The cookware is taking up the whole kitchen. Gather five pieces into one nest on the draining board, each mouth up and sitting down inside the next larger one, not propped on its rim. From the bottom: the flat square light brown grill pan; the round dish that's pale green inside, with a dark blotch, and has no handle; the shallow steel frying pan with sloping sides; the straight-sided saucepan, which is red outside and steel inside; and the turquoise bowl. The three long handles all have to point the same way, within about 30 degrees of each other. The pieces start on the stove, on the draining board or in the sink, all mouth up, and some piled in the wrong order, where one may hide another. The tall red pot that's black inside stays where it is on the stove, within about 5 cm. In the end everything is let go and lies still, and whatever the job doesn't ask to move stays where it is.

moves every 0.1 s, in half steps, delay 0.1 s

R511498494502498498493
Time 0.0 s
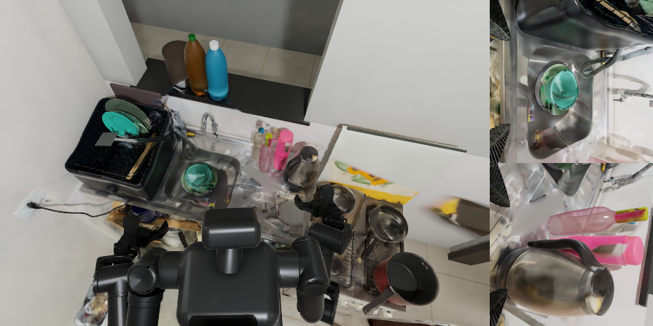C559 R579780379475559577595502530095e571769260 L418781350522559577596499473095e425740220

R523496490503494495493
R555510480504486489485
R579522474507480483487
R603542464506478475483e553454434
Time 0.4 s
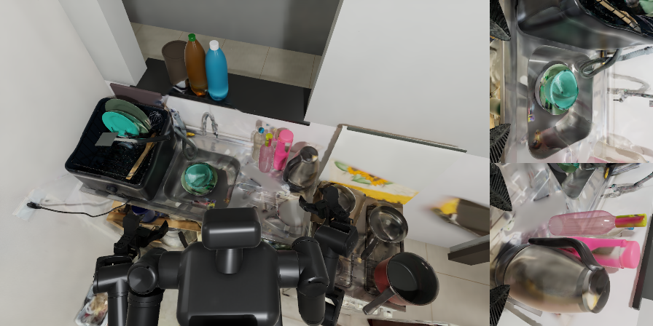C559 R584779377471557577592495538086e574767256 L418781350522559577596499473095e425740220

R606552459503474473488e568446439
R617562449498472468484
R613564450498470468488
R610572444495468462481
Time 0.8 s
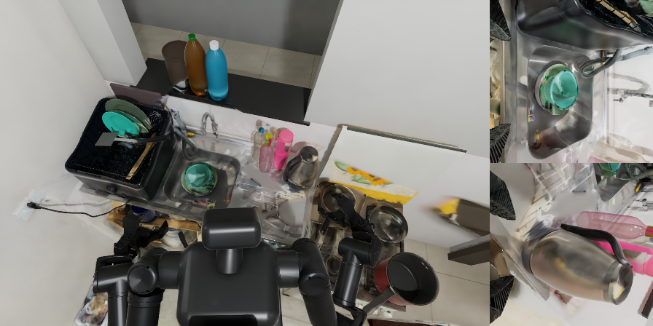C559 R604789369467560573579476556068e585758247 L418781350522559577596499473095e425740220

R609578440490466457486
R597584430483466452477
R586584426476466447483
R552580428473474450484
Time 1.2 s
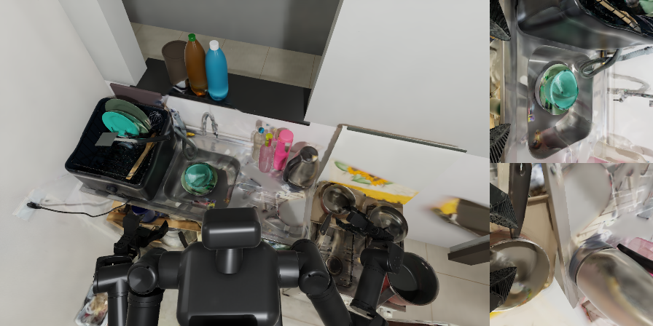C559 R625805357472575560552459575047e596750245 L418781350522559577596499473095e425740220

R523572435472480454491
R492562453474486466495
R484554468477494474500
R483540487487498486500
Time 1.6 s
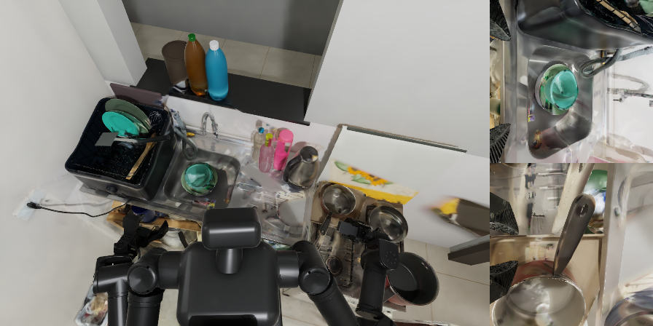C559 R630819345492591542530462588036e599745242 L418781350522559577596499473095e425740220

R485532497495500495500
R496516501
R496506501
hold
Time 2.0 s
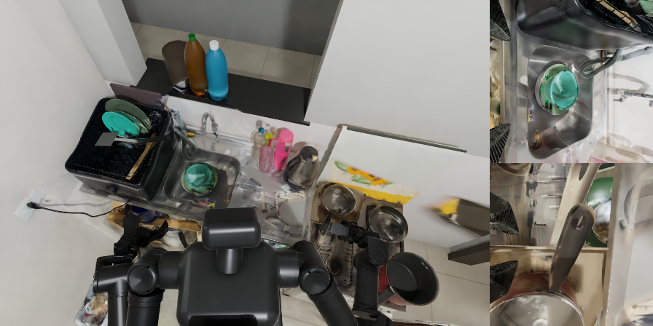C559 R628824344496593538527465590035e598746242 L418781350522559577596499473095e425740220

hold
R502488498
R501476494500500500500
R502462486496492490500
R500454476491484483500
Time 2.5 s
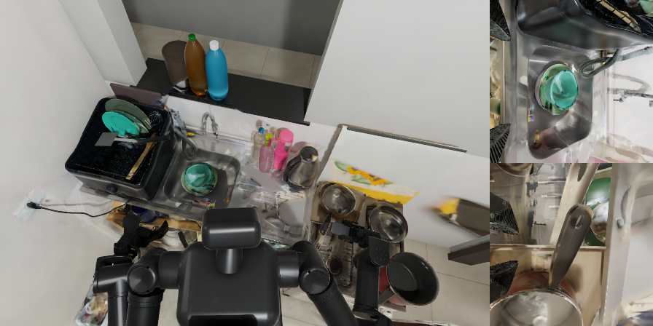C559 R628821344496593537526465590035e598745241 L418781350522559577596499473095e425740220

R496478487490490479500
R496504499492500475500
R484526511498512486500
R484534523504522497500
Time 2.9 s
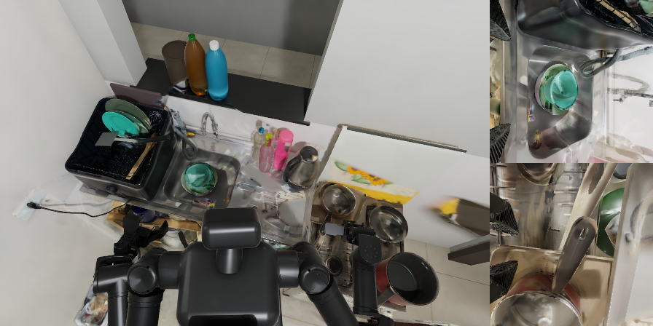C559 R628818342510594531518467593035e597744239 L418781350522559577596499473095e425740220

R492530522504518501500
R493520517502508502500
R502522512
R504528510
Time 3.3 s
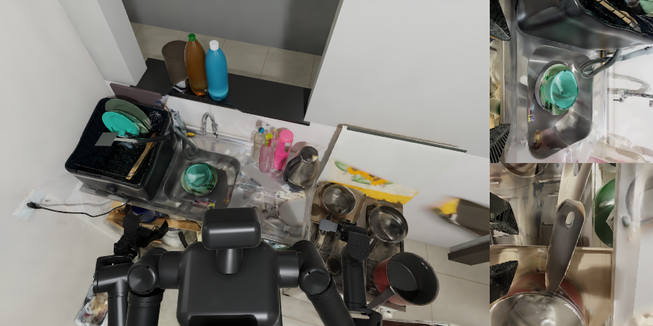C559 R626823345513594532527466590035e594749242 L418781350522559577596499473095e425740220

R506538513
R507548519
R505546519
R503540516
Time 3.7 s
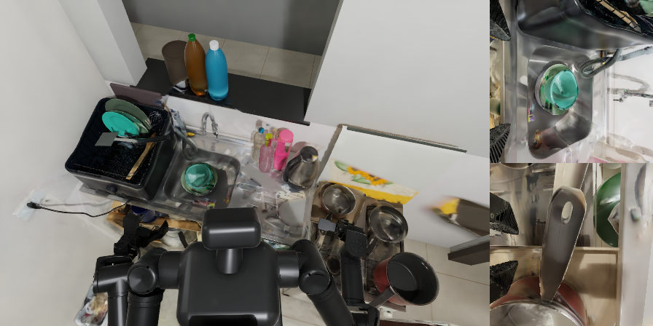C559 R628832348514594532528466590035e595751246 L418781350522559577596499473095e425740220

R502530514500498500483
R500526512500498502483
R500516510500498500481
R499510506500498500489
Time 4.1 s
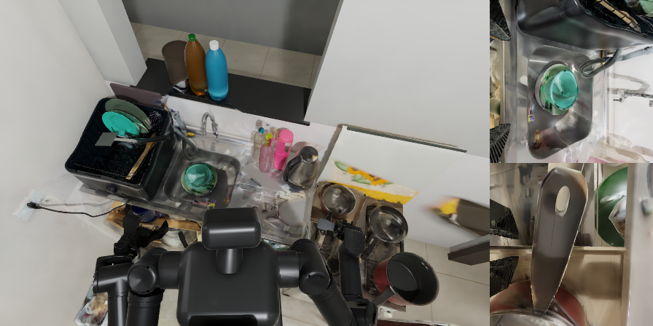C559 R629838350513594532528466590022e595753249 L418781350522559577596499473095e425740220

R499504504500498500481
R500502502500498500485
R496500503500498500491
hold
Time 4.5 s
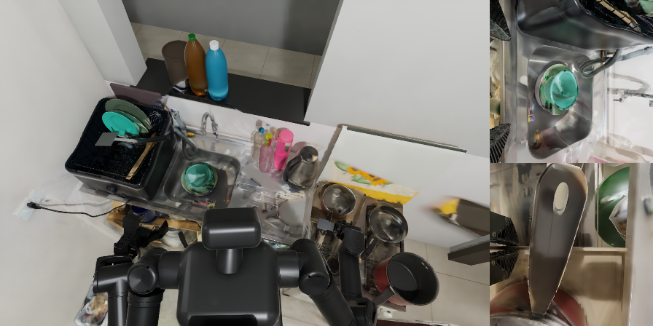C559 R629839350513594532528466590004e595753250 L418781350522559577596499473095e425740220

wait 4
R504498497500496500497
R509496492500492500497
R520496484500488500497
R531494478500486500497
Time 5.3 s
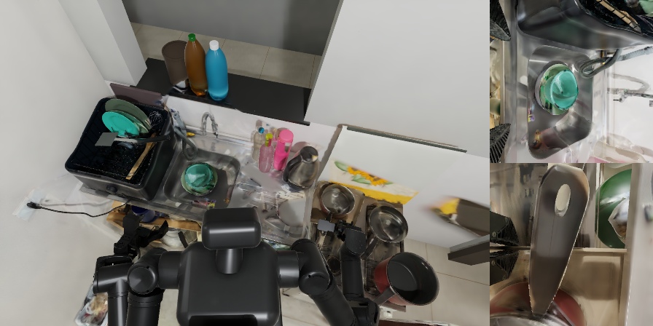C559 R629839350511594532524466591004e597752249 L418781350522559577596499473095e425740220

R542494472500484498497
R547496469500484498497
R549496469500484498497
R549494469499484496497
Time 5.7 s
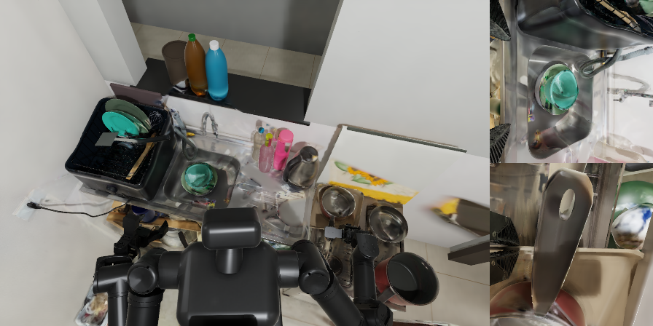C559 R634838346506594535512465593005e603746247 L418781350522559577596499473095e425740220

R540480475497488496497
R531466482498492498496
R512436490502492498497
R501412492504490497496
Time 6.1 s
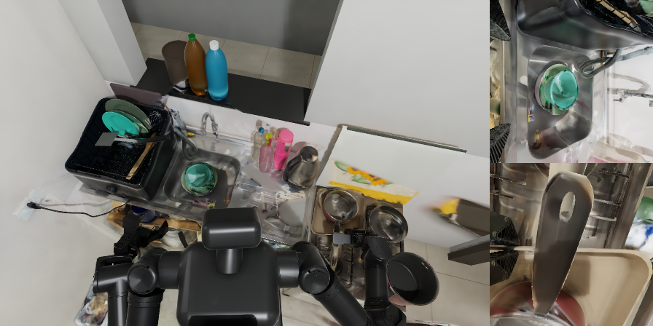C559 R638835340503594533503467594005e607739246 L418781350522559577596499473095e425740220

R466402480504476499496
R440404462504464499496
R414428450502456500496
R402446450502454500496
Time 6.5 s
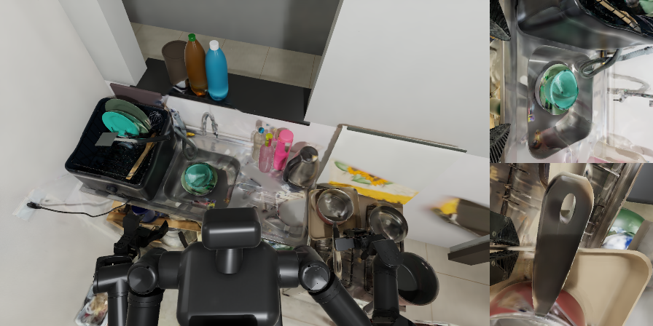C559 R628818334496594534483466593005e606730237 L418781350522559577596499473095e425740220

R389464461502456500496
R383474472502458500496
R378482485504464501496
R369488495503466504496
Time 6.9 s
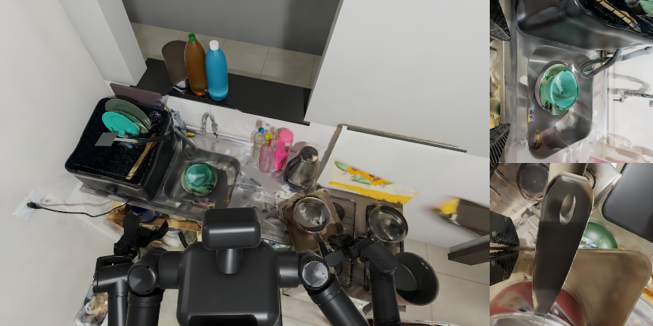C559 R606812326486594531455467583005e603724230 L418781350522559577596499473095e425740220

R367494505503474506496
R365496516503478504496
R370496535505490503496
R370496545505496505496
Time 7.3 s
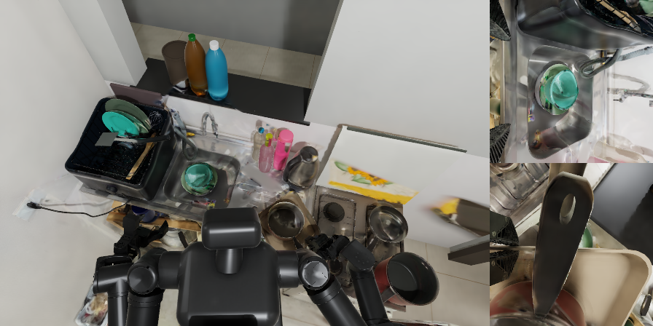C559 R580813326481594527441467573005e601728230 L418781350522559577596499473095e425740220

R373494561505506507496
R375494573505516507496e474590549
R386490591505528507496
R393488598505534507496
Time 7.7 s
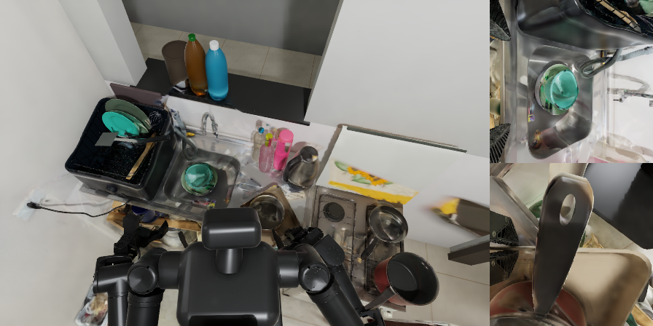C559 R558815336482594528447467578005e596742237 L418781350522559577596499473095e425740220

R415488596507534507496
R436490584508532509496
R463496557505522507496
R479500540505514505496e481522528
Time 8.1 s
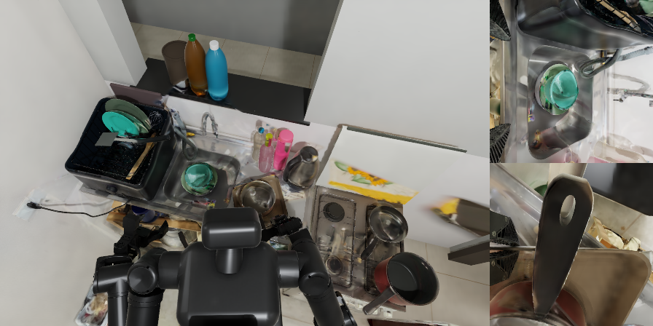C559 R544816350487594532465465587005e582760247 L418781350522559577596499473095e425740220

R492498522502508502496e501508518
R498494513
R500492510
R502492510
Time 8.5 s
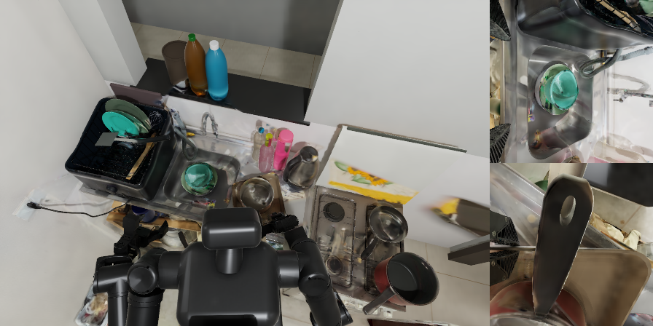C559 R542817353488594533468465588005e580762250 L418781350522559577596499473095e425740220

R502492510
R501492508
R501492506
R501494506
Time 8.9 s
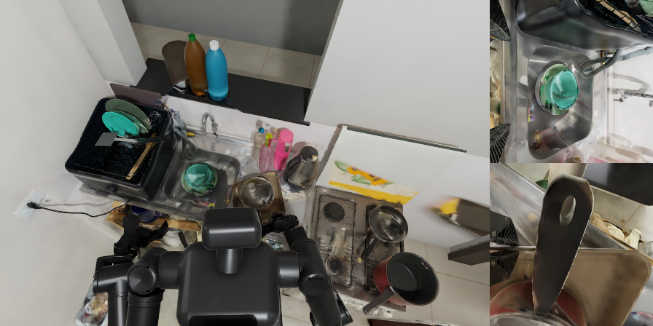C559 R542816353488593533469464588005e580763251 L418781350522559577596499473095e425740220

R503496504
hold
hold
hold
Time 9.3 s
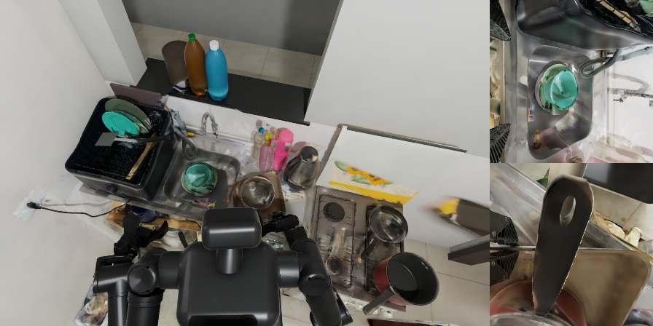C559 R542816354488593534469464588005e580762250 L418781350522559577596499473095e424740220

hold
R500514498503500504496 L500500502499504506492
R501528496505500505496 L499498504498510511492
R506544487 L501506516498522523486e411466514
R503550485 L501516528498532533489e379458529
R498536490e516492499 L508534533493544542486
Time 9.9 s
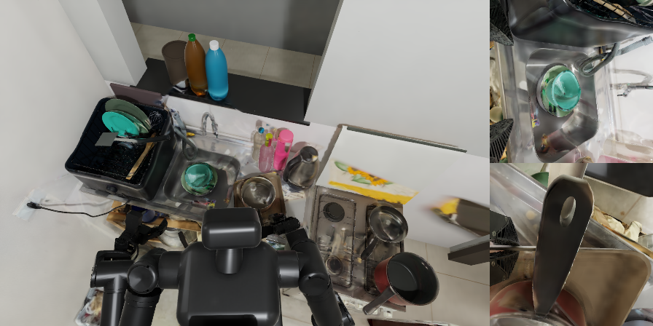C559 R543820354486592537472460587005e581761248 L417782353523562575592511463085e413737223

R494524491e518492501 L505538542494548548490
R497512494 L508540547494550548487
R500506498 L508542547496552545491
R500504498500500502518 L509542551496552545488
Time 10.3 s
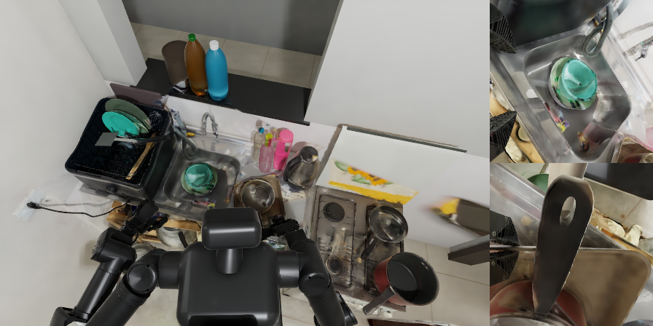C559 R543824353486592537470461587005e582760249 L417789362523573565566537435070e387728240

R500504498500500502518 L506546548494552546492
R504498489498500498514 L507546552496554545488
R505496481496498499506 L507546554497554543491
R506470477 L507550554495554543487
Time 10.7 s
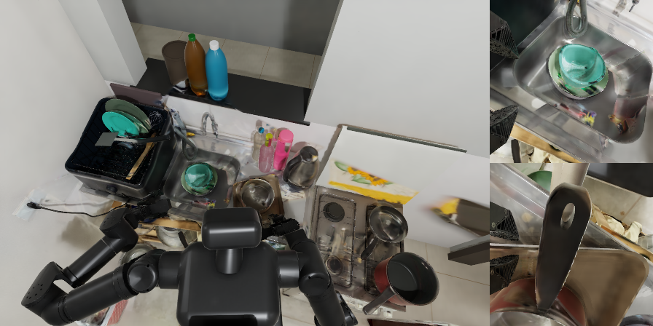C559 R542822354485591538471459586021e583760248 L419797373520581555523551417058e371717266

R511454470 L504552558497554543491
R509424468497496507500 L505552562497556541486
R506404466495494515500 L505556562497558541490
R497422496490486526508 L506564568496558537487
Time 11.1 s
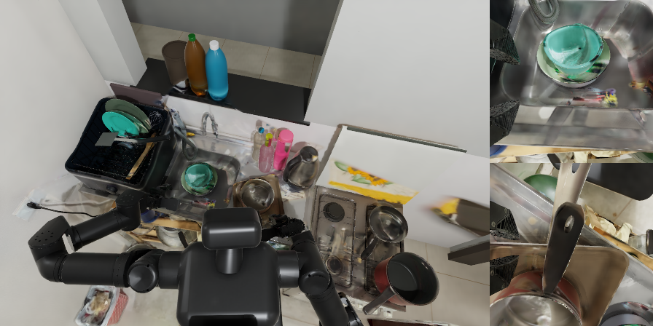C559 R543809349479591536471459586022e587757247 L421807386516587546473549417044e369704297

R485452521486480535508 L508576568496558535492
R486474557478478534512 L508582568497550529495
R480488573467476534508 L515588560495542519500
R486486571464482516508e544510669 L514586546496528511500
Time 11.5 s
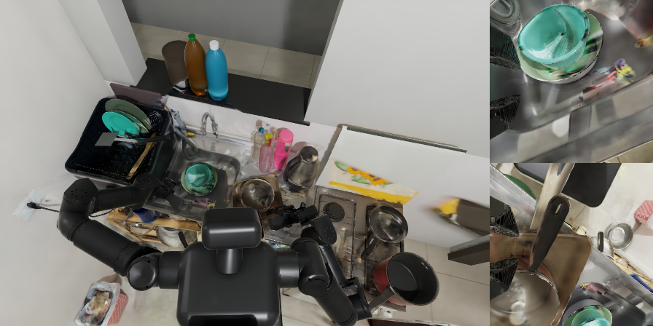C559 R537800352451586516469465589031e596757260 L424821400513591539434538435035e380699325

R492486556465488498505e538490658 L512580534497516507500
R497496531476492492500 L509560517496506503500
R499506516486496492500 L505540507
R498510502493498495500e517484527 L502520502
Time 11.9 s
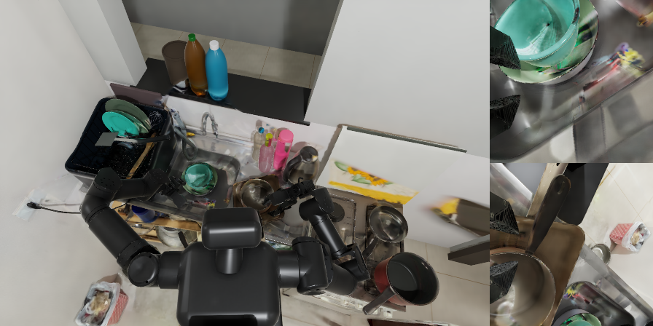C559 R535798361449586495463483591036e602758286 L426834407514592536426534441034e390705337

R498506498e518484511 L502508500
R505506495
R501506494
R501506496
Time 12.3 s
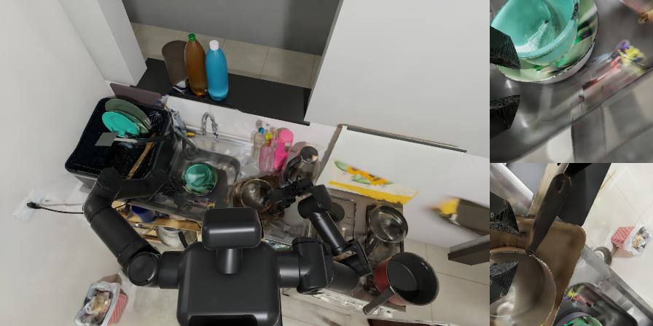C559 R535798362451587494462485591036e603756289 L426836407513592536426534441034e391706338

R501506496
R501504496
R501502496
R502502498
hold
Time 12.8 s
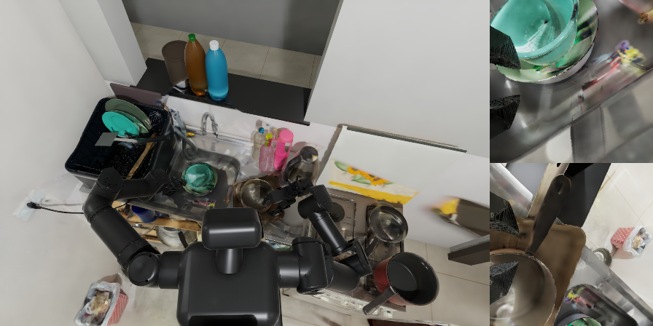C559 R535798361451587493462486591037e603756289 L426836407514592536426534441034e391706338

hold
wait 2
R503508506498494500500 L505516505500500500488
R508518511498488500500 L508534511500500500488
R508534521500480498500e520474545 L510550512498500502491
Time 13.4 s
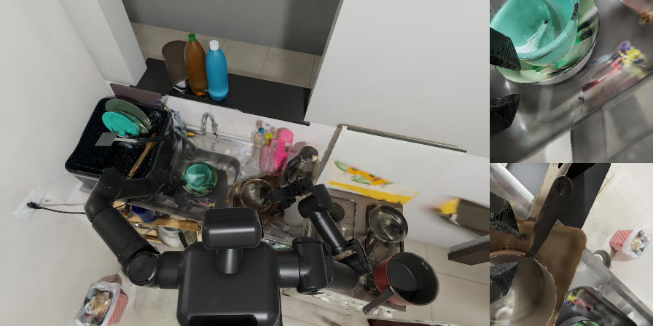C559 R536800362451586491460487591037e604755290 L427838408514592536427534441029e393708339

R508546525498476498500e518470558 L510558512
R507552519500484498500 L510552510
R494552511 L505544507
R486546500500498500483 L503530506500500500489
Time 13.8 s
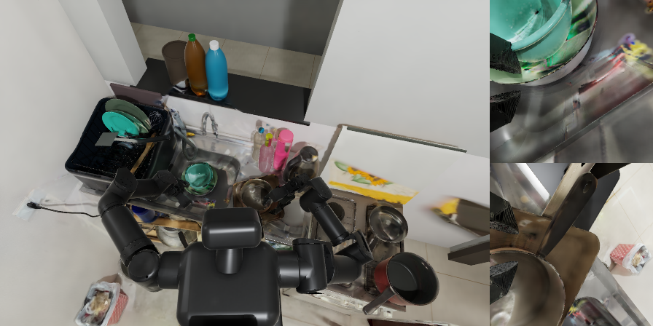C559 R537809365453587484450488586037e605752298 L429848411513592536426533441023e399715343

R486536498500498500484e499498508 L503518504500500500489
R488522500502498502479e506492509 L500508500500500500479
R496514499502498500487 L500502500500500500484
R498506500500498500480 L502494498500500500491
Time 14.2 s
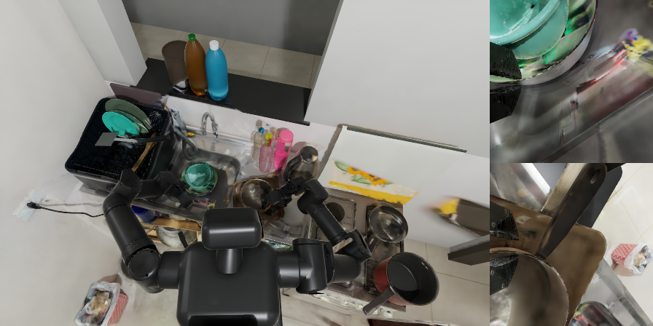C559 R535816365452587485450488586019e605753299 L429851412513592536426533441006e401718343

R498502498500498500484 L503488495
R496492499500498500491 L513468494
R495484497502498500494 L518450499
R496464501502498502494 L532420498502502500496
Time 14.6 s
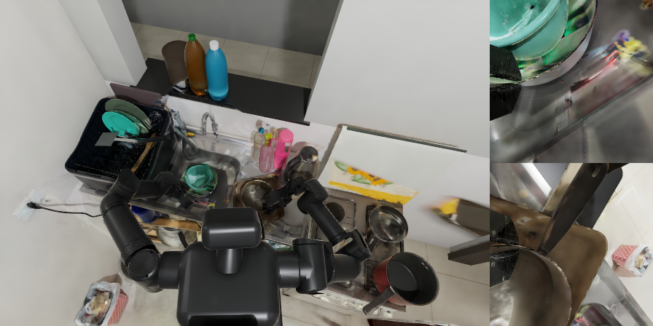C559 R535816365453587484450489586007e605752299 L431848409513593534426532440004e399715343

R497446505502500502494e520478509 L539400493502504500496
R499442504502504502494e527472503 L555386492504510497496
R502446498504508499494 L559382492504514499496
R512458478502526500494 L565386491504522499496
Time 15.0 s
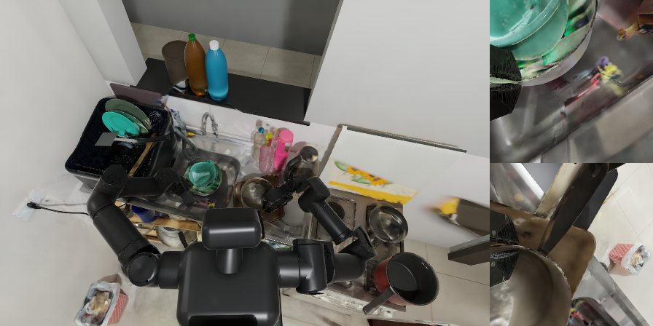C559 R535807364452587484451489587007e609748298 L439831405514593533424531443004e394704340

R522464462502540502494 L570388492506526497496
R549476445500554500494 L578396490504532497496
R568482439498562500494 L583402489504538499496
R595494441496566499494 L596412491504546499496
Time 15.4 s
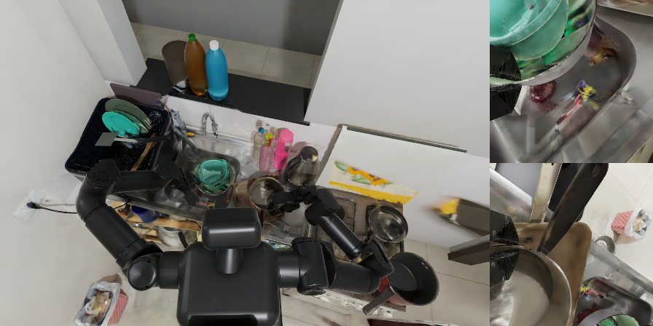C559 R542800359449586503483487598007e616742283 L453811400521593529414532460004e392692338

R560504459496538499494 L563444501504528497496
R521508478498512500494 L520476511504508499496
R497498496 L496492511
R497494505 L499494508
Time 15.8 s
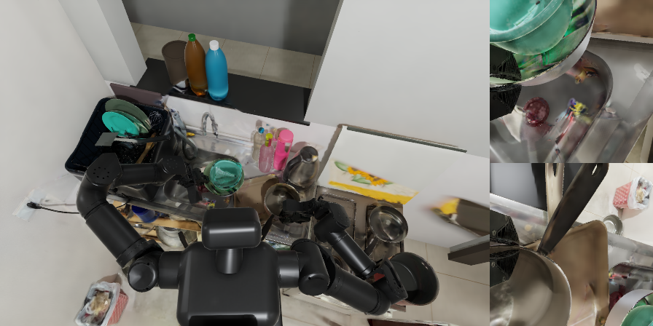C559 R552801352452587512506490599007e618737266 L463803399526593526409533475004e395687340

R495492505 L499492508
R495492505 L499492508
R497494505 L501494506
R499498504 L501498504
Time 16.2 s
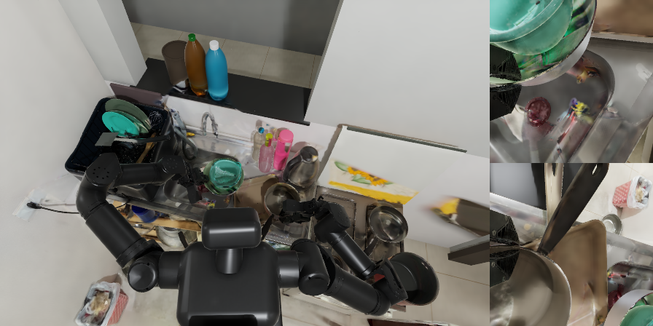C559 R551800352451586513506489599007e618737266 L463803399526593527409533475004e395687340

hold
hold
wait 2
R500500500498502500494
R500502502498504500494
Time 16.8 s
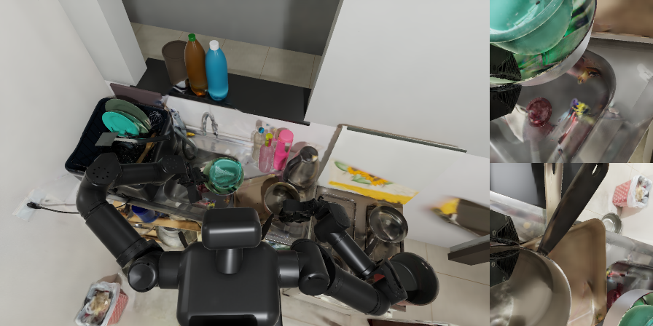C559 R551800353451586513506488599007e617738266 L463802400526593527409533475004e395687340

R489506504498514498494
R476508504500520498494
R472508505500534500494 L509500494
R479510508498548500494 L517500491
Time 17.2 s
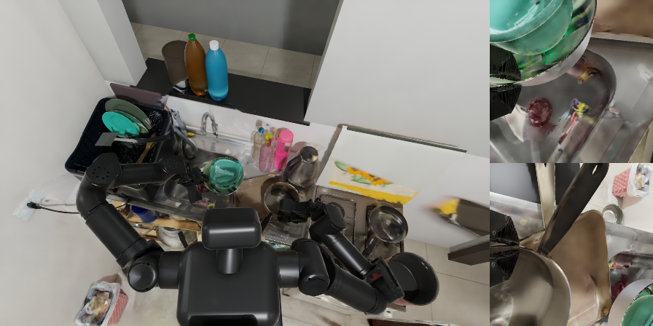C559 R549801354454587519518488598007e616740266 L463802400526593527409533475004e395687340

R521508506496554503494 L537502481500508500496
R562506507498556502494 L554504472498514500496
R609512505498552498494 L585506465498526498496
R617512498496540499494 L609508461498534498496
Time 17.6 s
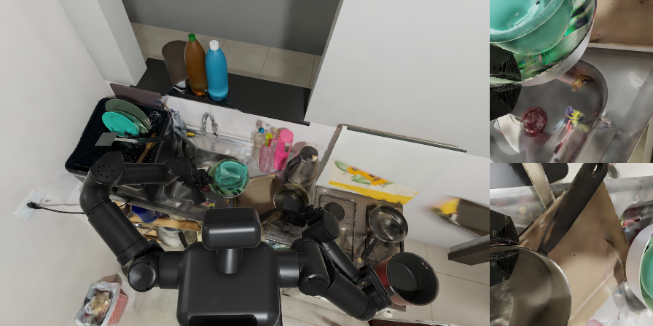C559 R557803356464587534552489584007e609747261 L472802397528593526407533482004e399687343

R628514498496532499494 L622512452498534500496
R625514496498526498494 L625512450500530500496
R627518496498522498494 L609518452498522500496
R627522494498520498494 L592522457498516500496
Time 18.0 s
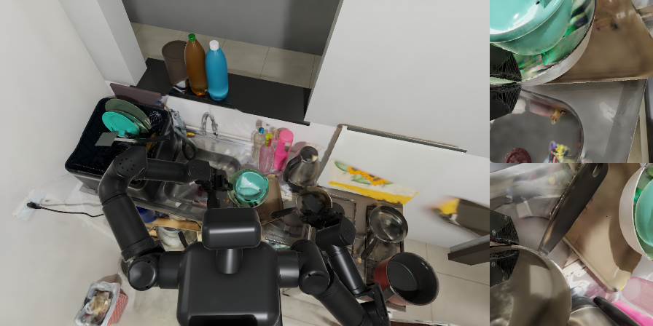C559 R581806357472588539569490572007e604747251 L496804388533593518406533502004e412689350

R625530494498518498494 L556524472498508500496
R621536495498514500494 L533524480498506500496
R594546494498510500494 L509516492
R575550497498508498494 L503506495
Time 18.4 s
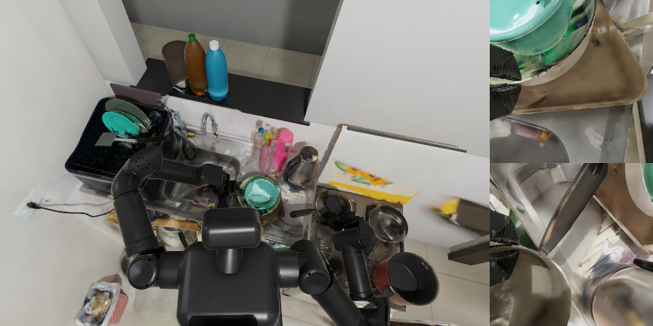C559 R605812356477589540575491565007e603746248 L506808383534593515406533508004e420692354

R538542499
R516530501
R500514502
R500504502
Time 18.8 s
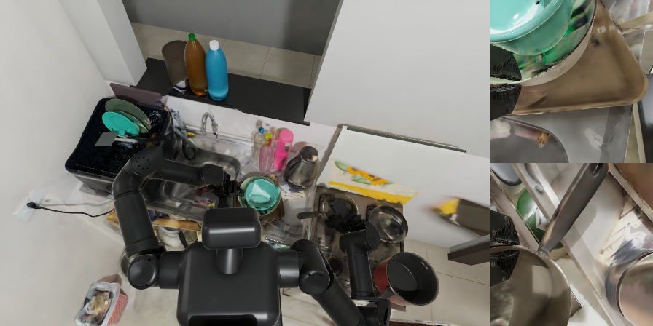C559 R612820355478589540577491563007e602747250 L507808383534593515406533508004e421692354

hold
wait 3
R501510506 L498512500
R504520510502500502494 L498526500502498498496
R504530511 L496542499
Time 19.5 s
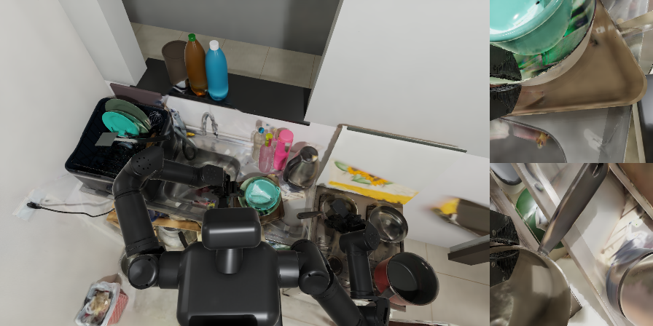C559 R613821356478589540577491563007e602748250 L507809383535592516406534508004e421693354

R504538513 L493550495
R499536508 L495544497
R501528504 L498536500
R500518502 L498524502
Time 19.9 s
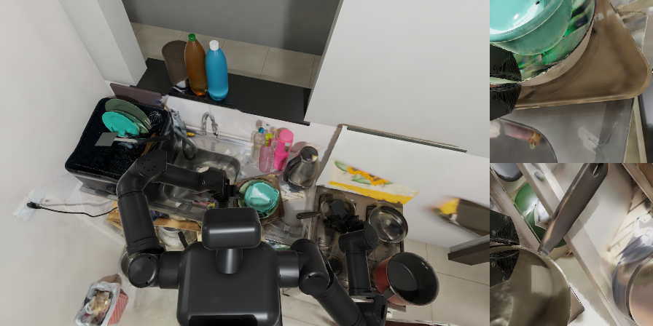C559 R613828358477588541577491563007e602750253 L506817382535592516406534508004e422698355

R500512500 L498516500
R500506500 L498508502
Le491512497
R500500500502500500516 L498502502500500500518e489512498
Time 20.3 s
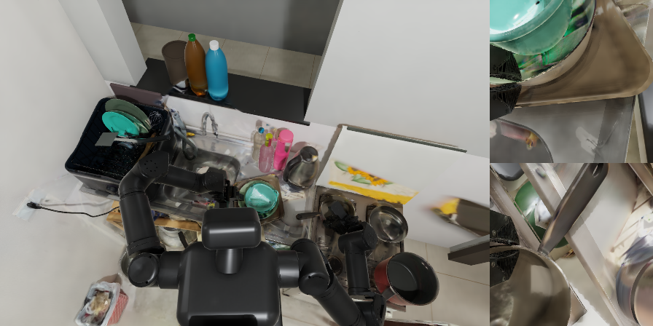C559 R613830358477588541577491563007e602750253 L506820382535592516406534508004e423700355

R500500500502500500516 L500502500500500500518
R501494496500502500514 L496494501500500500515
R501488492498502500507 L489490498498500502506
R504468487 L483470497
